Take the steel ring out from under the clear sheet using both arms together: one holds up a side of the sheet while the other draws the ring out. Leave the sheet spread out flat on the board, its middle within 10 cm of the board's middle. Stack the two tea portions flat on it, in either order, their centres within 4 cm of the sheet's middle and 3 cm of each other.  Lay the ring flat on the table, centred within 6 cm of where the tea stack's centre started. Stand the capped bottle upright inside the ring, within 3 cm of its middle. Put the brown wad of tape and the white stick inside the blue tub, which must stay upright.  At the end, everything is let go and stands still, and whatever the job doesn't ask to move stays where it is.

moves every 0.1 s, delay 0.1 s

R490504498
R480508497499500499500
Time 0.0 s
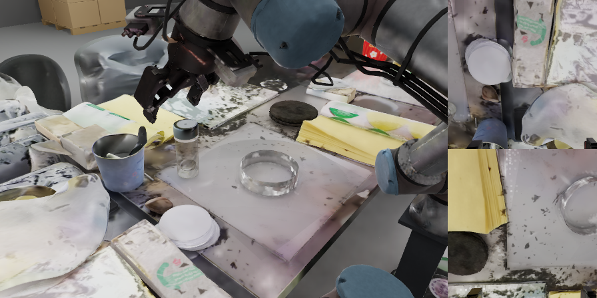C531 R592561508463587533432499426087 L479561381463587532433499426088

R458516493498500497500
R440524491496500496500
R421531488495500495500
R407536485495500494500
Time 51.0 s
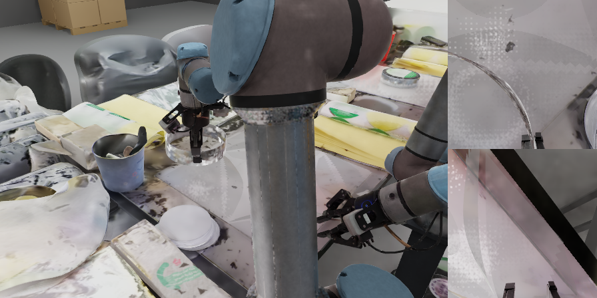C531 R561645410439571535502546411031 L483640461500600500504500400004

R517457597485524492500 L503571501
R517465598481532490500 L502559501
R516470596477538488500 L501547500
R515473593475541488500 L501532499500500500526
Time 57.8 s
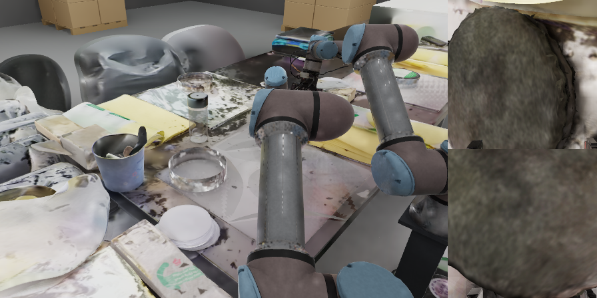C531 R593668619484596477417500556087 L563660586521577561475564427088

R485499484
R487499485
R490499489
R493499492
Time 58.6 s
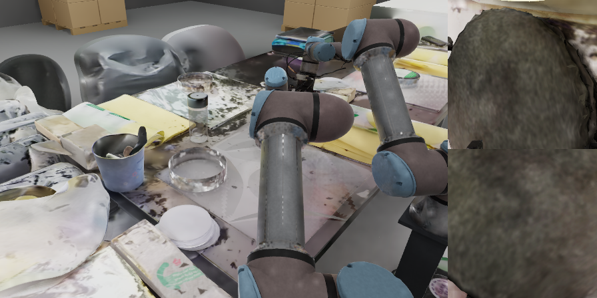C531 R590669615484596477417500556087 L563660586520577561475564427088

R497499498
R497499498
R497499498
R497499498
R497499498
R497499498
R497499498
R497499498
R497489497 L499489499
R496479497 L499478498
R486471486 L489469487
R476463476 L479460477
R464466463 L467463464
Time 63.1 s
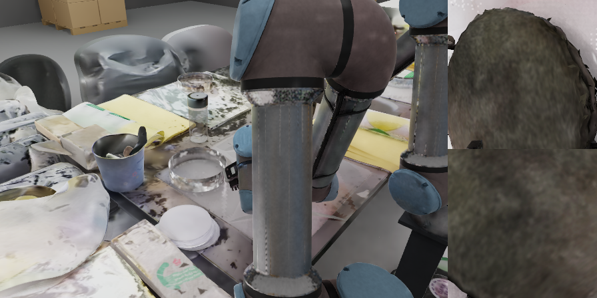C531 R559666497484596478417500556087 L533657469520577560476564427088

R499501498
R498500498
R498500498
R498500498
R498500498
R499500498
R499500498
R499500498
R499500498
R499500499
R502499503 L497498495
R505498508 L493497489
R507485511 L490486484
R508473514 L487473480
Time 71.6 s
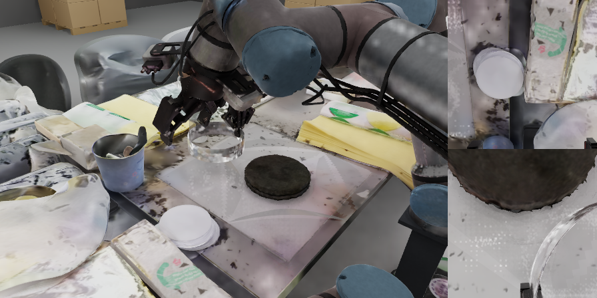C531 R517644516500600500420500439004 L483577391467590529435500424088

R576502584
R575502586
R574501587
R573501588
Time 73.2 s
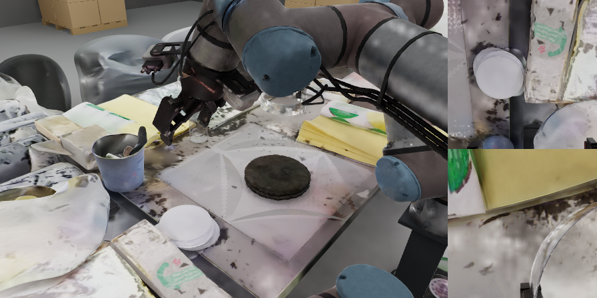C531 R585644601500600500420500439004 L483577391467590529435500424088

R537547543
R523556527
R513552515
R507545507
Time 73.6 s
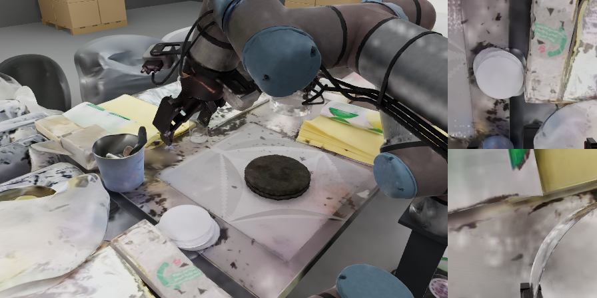C531 R596654614500600500420500439004 L483577391467590529435500424088

R504533503
R502522500
R502513500499500500527
R501507499499500500527
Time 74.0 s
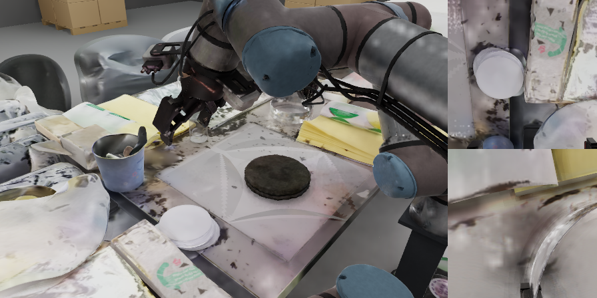C531 R596661615500600500420500439004 L483577391467590529435500424088

R501505499499500500527
R501504499499500500527
R501503499499500500518
R501503499
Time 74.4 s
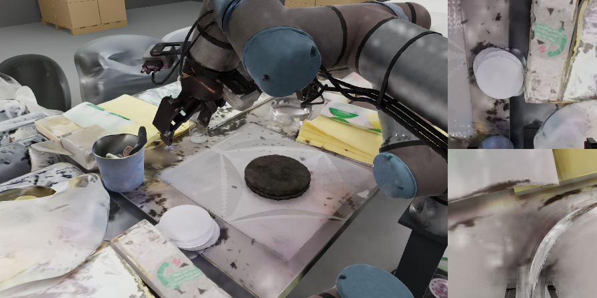C531 R596661615500600500420500439030 L483577391467590529435500424088

R501503500
R501503500
hold
hold
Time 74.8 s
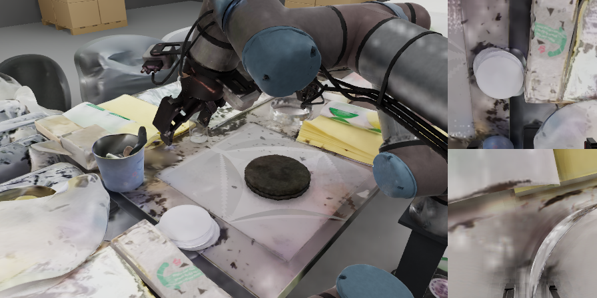C531 R596662615500600499420500439031 L483577391467590529435500424088

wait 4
R500488500
R500477500
R495454497
R491432495
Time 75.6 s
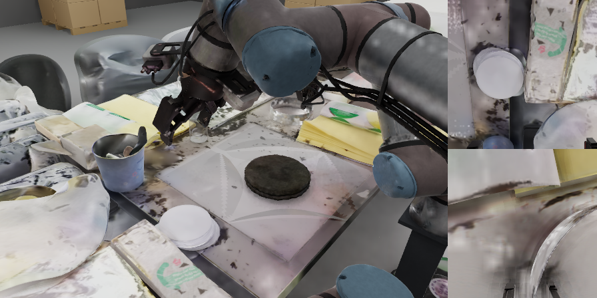C531 R597661615500600499420499439031 L483577391467590529435500424088

R470428483502500501506
R450429470503500501506
R430440458503500502512
R416451450503500502512
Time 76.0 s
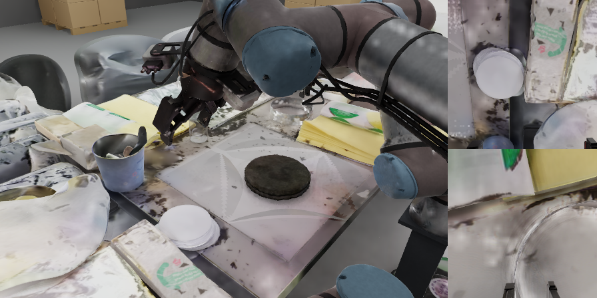C531 R591645612500600500420500439033 L483577391467590529435500424088

R408460444503500503513
R404465441503500503511
R402468440504500503512
R401469439504500503511
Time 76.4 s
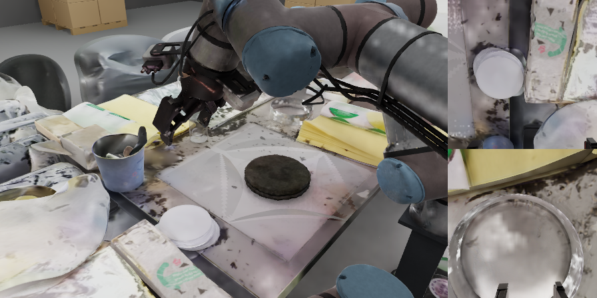C531 R570635599498600502421500439045 L483577391467590529435500424088

R400470439504500502513
R400470439504500502511
R400470439503500502513
R401469439503500503511
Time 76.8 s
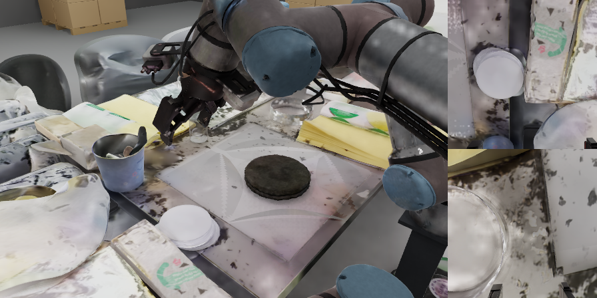C531 R542628583495600506421500439058 L483577391467590529435500424088

R401469439503500503513
R401469439504500503511
R401469439504500503513
R401472439503500502511
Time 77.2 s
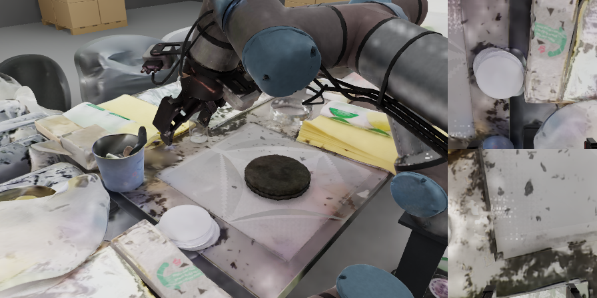C531 R521621571493599508421500439067 L483577391467590529435500424088

R401472439503500502513
R401472439503500502511
R405478442503500502512
R409483444503501502510
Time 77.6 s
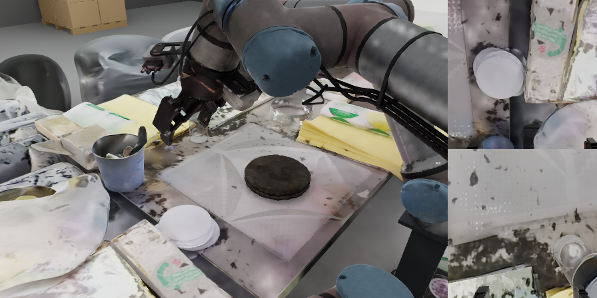C531 R494613555491599511421500439081 L483577391467590529435500424088

R432500457502501502506
R453515470502501501505
R473518482
R486515491
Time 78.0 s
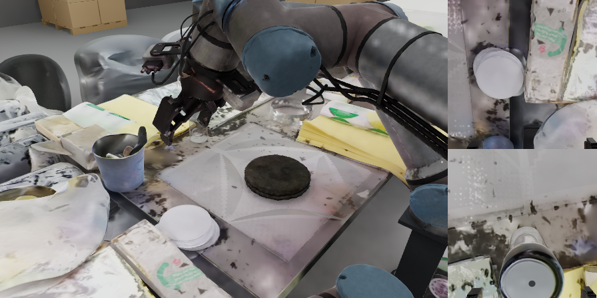C531 R480613546490599513420500440087 L483577391467590529435500424088

R493509495
R497506497
R499504498
R500502499
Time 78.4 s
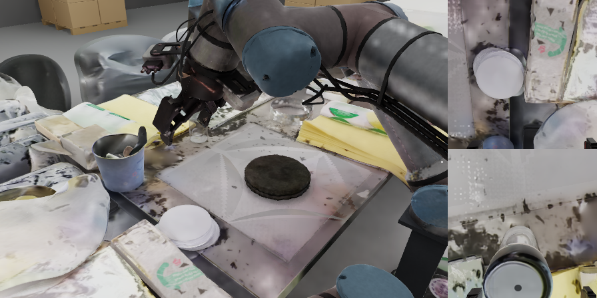C531 R477616544490598514420500440087 L483577391467590529435500424088

hold
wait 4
R502504506
R504509511
R505518513
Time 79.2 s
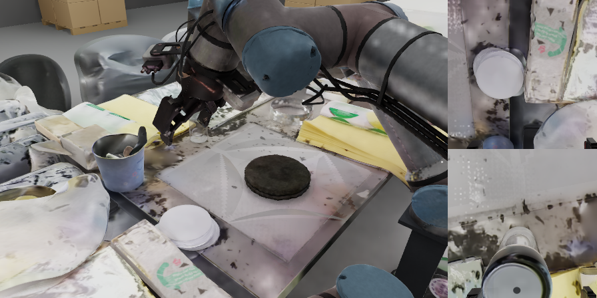C531 R477617544490598514420500440087 L483577391467590529435500424088

R504526514
R503531510
R502533507
R501532504
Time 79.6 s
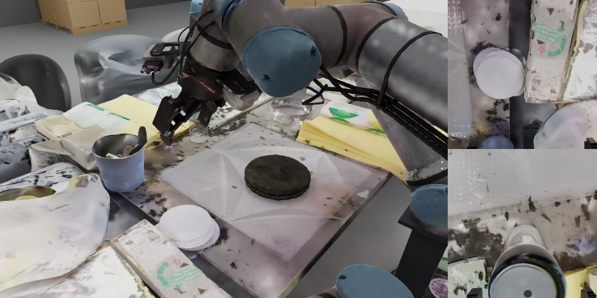C531 R478622547490598514420500440087 L483577391467590529435500424088

R500531502
R500523501
R500516500
R500508500500499500460
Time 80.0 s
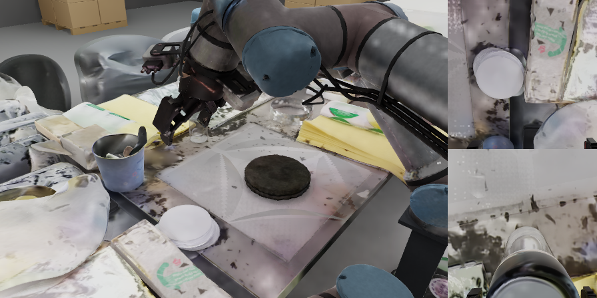C531 R478629548490598514420500440087 L483577391467590529435500424088

R500503500500499500460
R500500500500499500460
R500498500
R500491500500500500460
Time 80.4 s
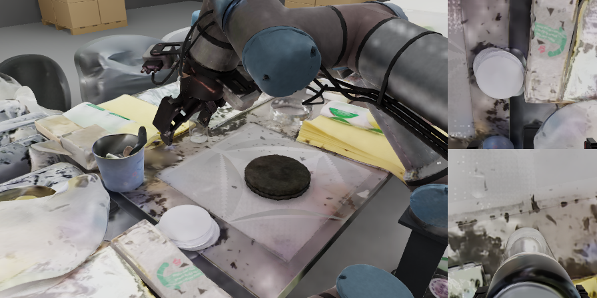C531 R479630548490598514420500439077 L483577391467590529435500424088

R500485500500500500460
R500478500500500500460
R499472501
R499475501
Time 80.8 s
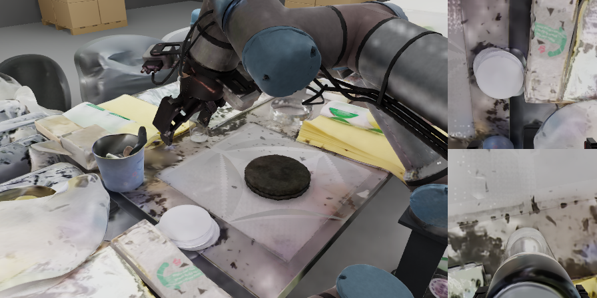C531 R479628547491599513421501439077 L483577391467590529435500424088

R499480501
R499486501
R499490500
R499492500
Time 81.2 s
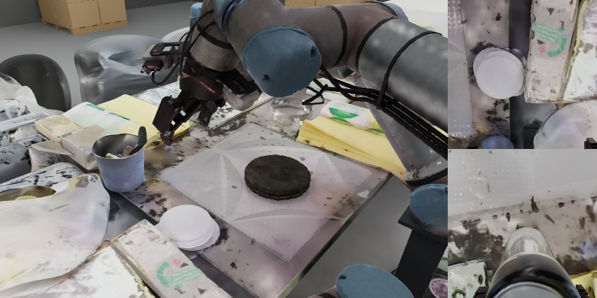C531 R479624547491599513421501439077 L483577391467590529435500424088

R499494500
R500495500
R500496500
R500498500
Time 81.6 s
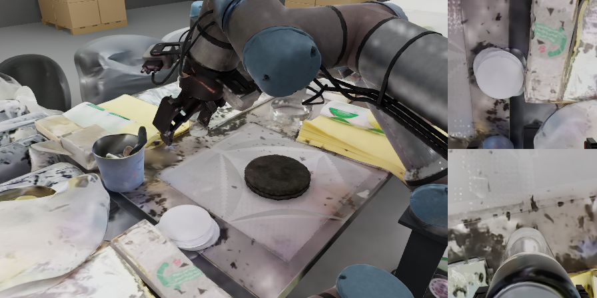C531 R479623547490599514421501439077 L483577391467590529435500424088

hold
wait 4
R500492500
R500482500
R509465505
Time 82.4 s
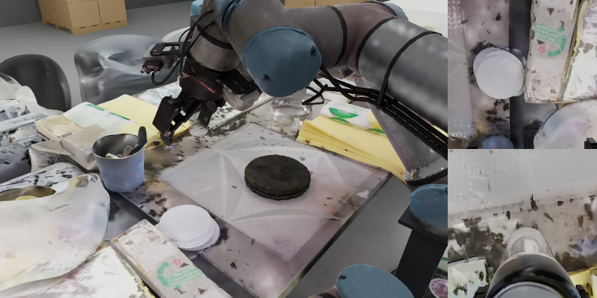C531 R479622548490598514421500439077 L483577391467590529435500424088

R518450510
R542455523
R562465534
R579478542
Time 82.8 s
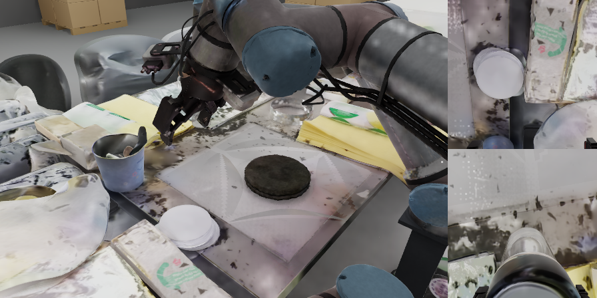C531 R483613550490598514420501439077 L483577391467590529435500424088

R590489547
R594494550
R597497551
R598498552
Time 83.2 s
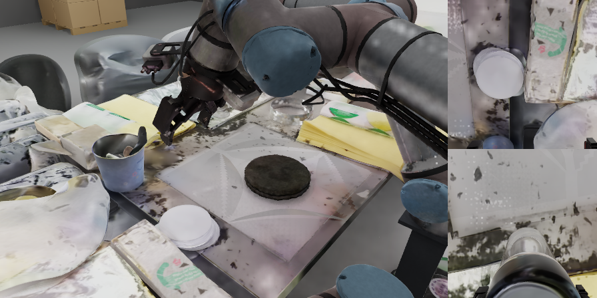C531 R503609561490599514420501439077 L483577391467590529435500424088

R599499552
R599499552
R599499552
R599499552
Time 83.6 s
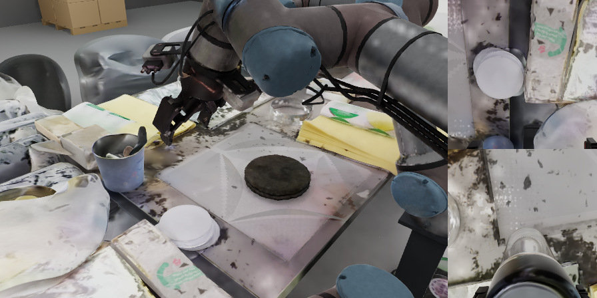C531 R527609574490599514420501439077 L483577391467590529435500424088

R599499552
R599499552
R599499552
R597503551
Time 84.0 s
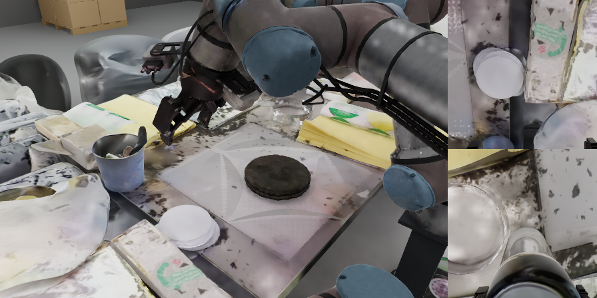C531 R553608588490599514420500439077 L483577391467590529435500424088

R595506550
R573524538
R552541527
R530554516
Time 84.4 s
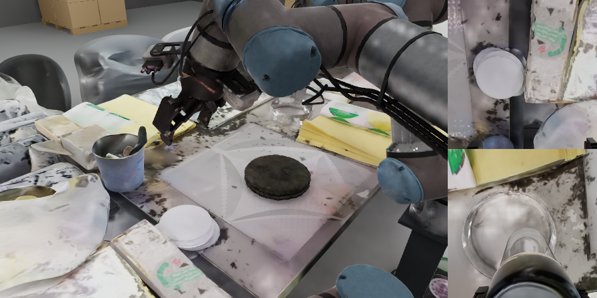C531 R574611599490598514420501439077 L483577391467590529435500424088

R516563508
R508555504
R504547502
R502533501
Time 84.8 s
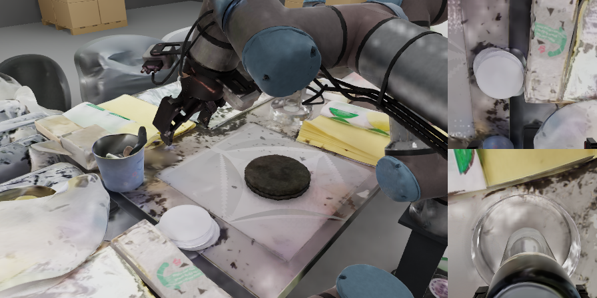C531 R577623601490598514420501439077 L483577391467590529435500424088

R501521500
R500512500499500500514
R500506500499500500510
R500504500499500500510
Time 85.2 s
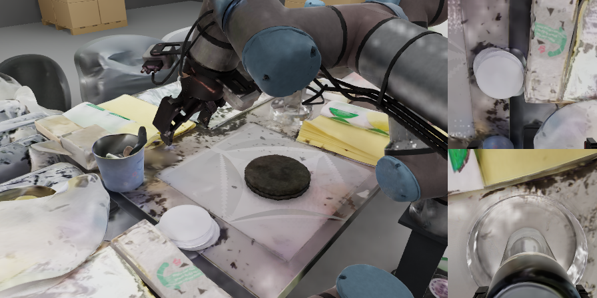C531 R578628601490598514420501439077 L483577391467590529435500424088

R500503500499500500510
R500502500499500500510
R500502500
R501503500
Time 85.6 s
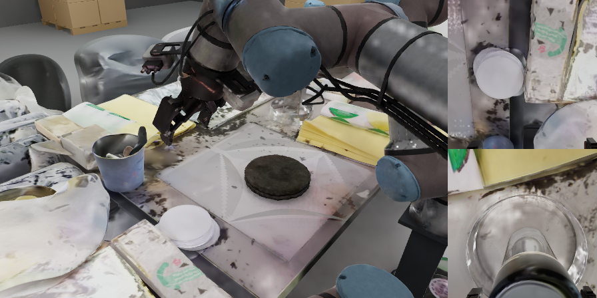C531 R578629601490599514420500439086 L483577391467590529435500424088

R501502500
hold
hold
hold
